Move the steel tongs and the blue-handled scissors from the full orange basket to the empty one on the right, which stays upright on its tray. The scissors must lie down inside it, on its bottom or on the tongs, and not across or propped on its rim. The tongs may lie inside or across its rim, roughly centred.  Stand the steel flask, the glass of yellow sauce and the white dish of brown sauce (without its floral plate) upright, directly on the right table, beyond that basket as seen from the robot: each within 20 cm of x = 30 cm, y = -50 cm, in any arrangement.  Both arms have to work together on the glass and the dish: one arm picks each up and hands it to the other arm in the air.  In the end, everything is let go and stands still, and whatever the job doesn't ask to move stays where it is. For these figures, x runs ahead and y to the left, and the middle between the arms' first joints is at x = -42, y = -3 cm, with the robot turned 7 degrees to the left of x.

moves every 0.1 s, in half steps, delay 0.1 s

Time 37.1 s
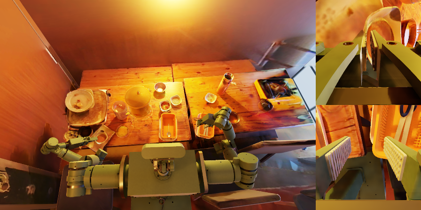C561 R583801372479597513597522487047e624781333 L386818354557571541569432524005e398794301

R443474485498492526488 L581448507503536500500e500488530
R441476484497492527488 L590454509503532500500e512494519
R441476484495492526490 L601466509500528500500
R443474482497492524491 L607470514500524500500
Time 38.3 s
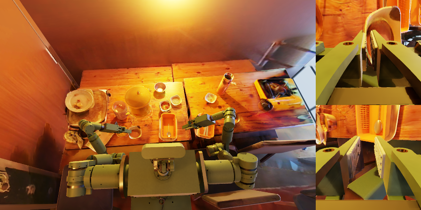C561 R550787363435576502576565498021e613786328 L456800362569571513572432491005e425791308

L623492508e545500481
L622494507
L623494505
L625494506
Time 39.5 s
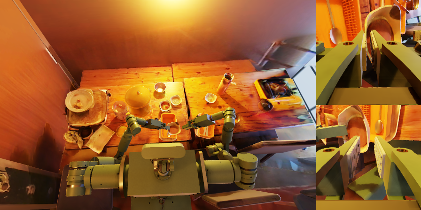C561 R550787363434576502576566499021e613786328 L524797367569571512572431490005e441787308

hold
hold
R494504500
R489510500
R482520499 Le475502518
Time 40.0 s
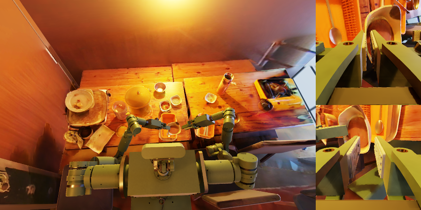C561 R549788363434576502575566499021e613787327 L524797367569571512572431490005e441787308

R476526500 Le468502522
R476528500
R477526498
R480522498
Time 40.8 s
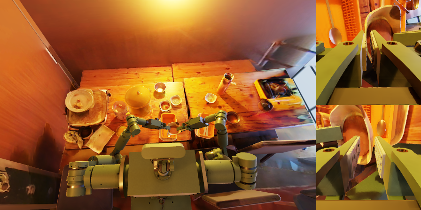C561 R541797363434576502576566499021e610791320 L524797367569571512572431490005e434788313

R499500499500502500494
R500500500500500500489
R500500500500500500492
R500500500500500500493
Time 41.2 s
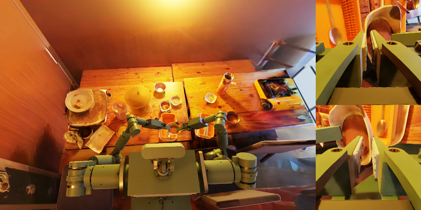C561 R541797363435576502576566498009e610791320 L524797367569571512572431490005e434788313

R500500500500500500495
R500500500500500500495
R500500500500500500495
R500500500500500500504 L500500500500502500518
L500500500500502500518
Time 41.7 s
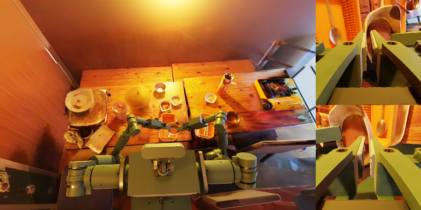C561 R541797363435576502576566498006e610791320 L524797367569571512572431490006e434788313

L500500500500500500515
L500500500500500500505
hold
hold
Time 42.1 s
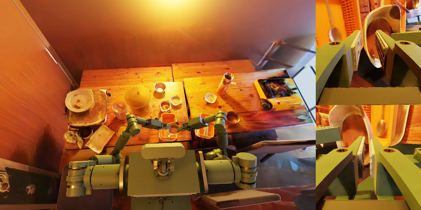C561 R541797363435576502576566498006e610791320 L524797367569571511572431490020e434787313

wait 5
L493494499
L489488498
L476474497
L464464494
R514498508500504500500 L457464493503506500500
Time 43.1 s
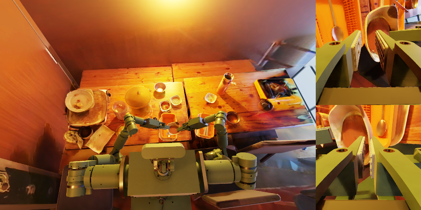C561 R541797363435576502576566498006e611791320 L520793366569571511572432489020e433787315

R530496517500508500500 L452470491507510501500e471494522
R561494534500516500500 L443482491513518501500e457500520
R585492549500522500500 L437492488516526501500
R598490556500526500500 L433498484519530504500
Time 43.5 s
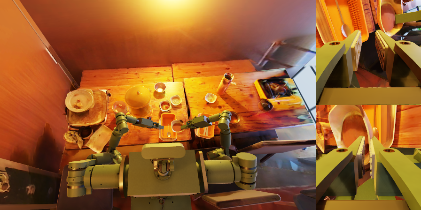C561 R550796369435576508575566492006e615791320 L509787364570571508570433476020e427786318

R606490557500528500500 L431502483520532505500
R607494558500528500500 L432504486519534504500
R604496558500528500500 L432504486520534502500
R606500557500528500500 L430504484520532502500
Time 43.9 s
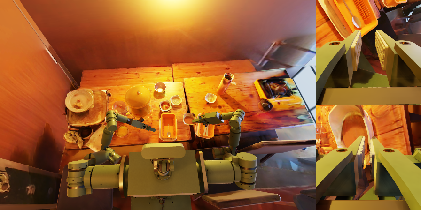C561 R573795381438576521572566477006e625790321 L494788360569572501562440449020e416786321

R606504557500530500500 L430504484519532504500
R606510557500530500500e530496495 L430504484519534504500
R606514557500530500500e525496493 L430504484521534503500
R604514555499530501500 L432506486521532503500e463494501
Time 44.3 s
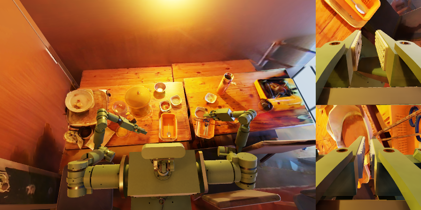C561 R595796394444575534565566461006e633789320 L479789356567574494547451427020e405785322

R605516554500530500500 L433510490519532504500e466494501
R606518557500532500500 L435512494519532504509
R604520555500532500500 L435516497519532504509
R604518555500530500500 L436520501517532502507
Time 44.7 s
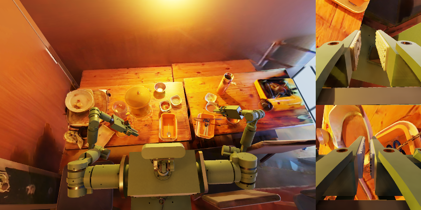C561 R618800406453575546553566447006e639787318 L465791353563577489527465410024e396784322

R605518554500530500500 L436524504517532502500
R605518554500532500500 L438528508519530504500
R604518555500530500500 L440532512519530504500
R601520553499528501500 L441534514516530504500
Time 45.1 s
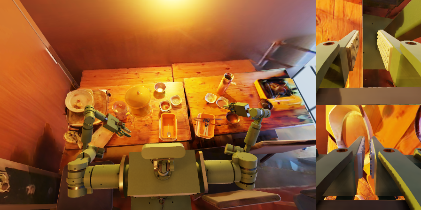C561 R641804418465575556540566436006e643785318 L452796355558580485504479402027e387782321

R598522550499528501500 L441536514516530504500
R587528545500524500500e505488515 L441536516519530504500
R575534540500518500500 L441536516519530504500
R559542533500512500500 L440536515517530502500
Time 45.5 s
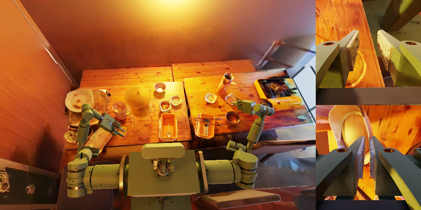C561 R661809429476575562527566430006e646782321 L439804358552584483481492402027e379780319

R553550528500508500500 L440536515516530504500e477494490
R545556522 L443534515516528504500e480496492
R538558518 L447532513516526504500
R533558517 L462524509511518502500
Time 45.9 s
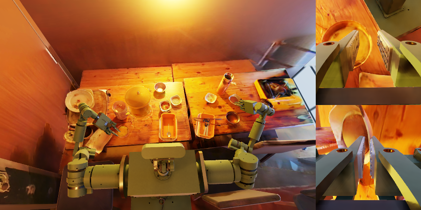C561 R672821435479575563523566429006e648780323 L426812361546587483459504409027e374779318

R532556516 L476514505507510501500
R523546510 L489506503
R513536507
R506522503
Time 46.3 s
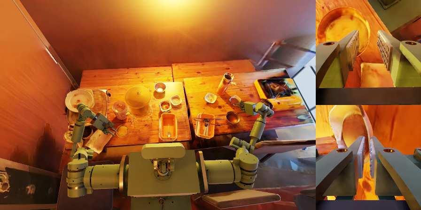C561 R677832438479575563523566429006e650778324 L422814362544588484453508412027e371778316

R500512500
R500506500
hold
hold
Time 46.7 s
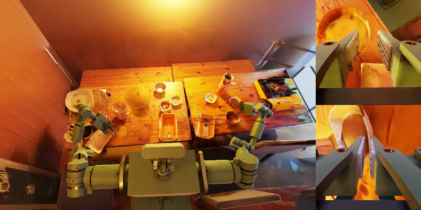C561 R678834438479575563523566429006e650778324 L422814362544588484453508412027e371778316

hold
R500500500500500500517 L503508497500500500505
R500500500500500500517 L507514495500500500505
R500500500500500500515 L513524495499502499505
R500500500500500500505 L517532494
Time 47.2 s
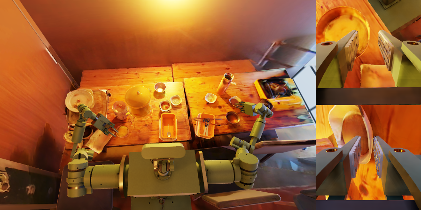C561 R678834438479575563523566429019e650778324 L423816362545588484452508412029e372779315

R500494494 L517532494
R502486489 L515530492
R508474480 L514528494
R512464470 L512526492
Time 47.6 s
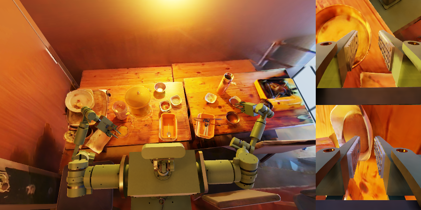C561 R678832436479575563523566429020e650778323 L427823361545588483452508413030e373782313

R509472476 L508518494
R506482484 L506512497
R504492493 L503506500
L501500499
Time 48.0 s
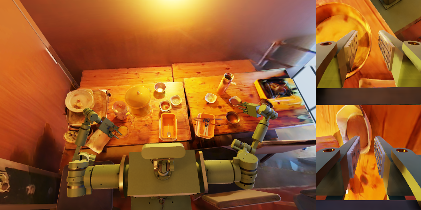C561 R680827432479575563523566429020e652779321 L428826360545588483452507413030e374784311

hold
hold
hold
R496484504 L500500500500498500494
R492470509500496500500 L500500500500500500494
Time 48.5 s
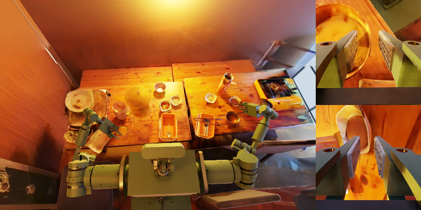C561 R680826432479575563523566429020e652779321 L428826360545588483452508413030e374784311

R479446514501490499500 L500502500500500500494
R467426515501484499500 L500500500500500500488
R448430506503478494500 L500500500500500500488
R433438493504476490500 L500500500500500500489
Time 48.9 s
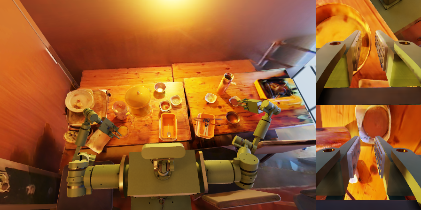C561 R674814434474575561531566431020e652776325 L428826360545588483452508412015e374784311

R414456475507470487500 L500500500500500500495
R401470463509466484500 L500500500500500500495
R395480455508464483500 L500500500500500500495
R391482450508464483500 L500500500500500500495
